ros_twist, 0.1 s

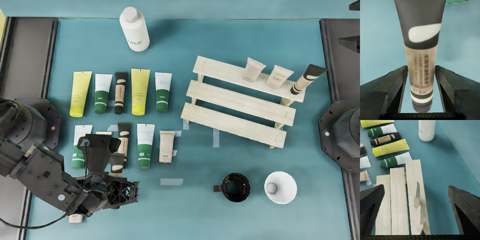R 90 -254 404, 33 80 -50, 92 -39 0, 62. L -155 177 90, 12 -9 -99, -5 -100 8, 26. Camera -173 -2 778, 27 3 -96, 2 -100 -3

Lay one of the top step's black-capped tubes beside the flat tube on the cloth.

right_twist: {linear: {x: 0.000, y: 0.000, z: 0.000}, angular: {x: 0.00, y: 0.00, z: 0.00}}
right_gripper: {position: 0.062}
left_twist: {linear: {x: -0.041, y: 0.039, z: -0.026}, angular: {x: 0.01, y: 0.21, z: -0.01}}
left_gripper: {position: 0.012}
